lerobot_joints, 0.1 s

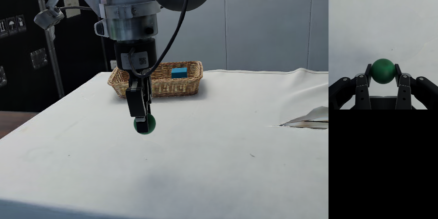R joints 23 15 -4 -132 2 148 5, 496 174 99, 0 1 -100, 20 -98 -1, 44. Camera 244 770 388, 31 -87 -38, -95 -29 -9
{"j1.pos": 23.1, "j2.pos": 15.0, "j3.pos": -3.9, "j4.pos": -132.5, "j5.pos": 2.1, "j6.pos": 147.7, "j7.pos": 4.9, "grip.pos": 50}

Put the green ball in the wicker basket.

{"j1.pos": 22.2, "j2.pos": 12.9, "j3.pos": -4.6, "j4.pos": -132.6, "j5.pos": 1.7, "j6.pos": 145.4, "j7.pos": 3.6, "grip.pos": 5}
